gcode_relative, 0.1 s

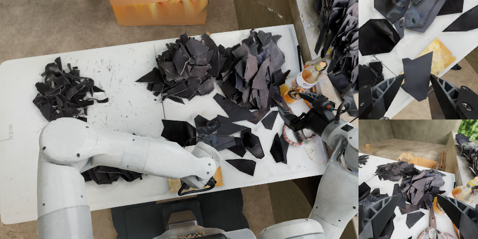R 357 -403 175, 76 30 -58, 36 -93 0, 80. L 200 -62 66, 0 0 -100, -73 -69 0, 57. Camera 158 -10 987, 24 -4 -97, -16 -99 0

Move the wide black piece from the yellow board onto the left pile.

T2 G91 G1 X8.8 Y20.1 Z4.7 A-0.1 B0.0 C-0.1 S16.2
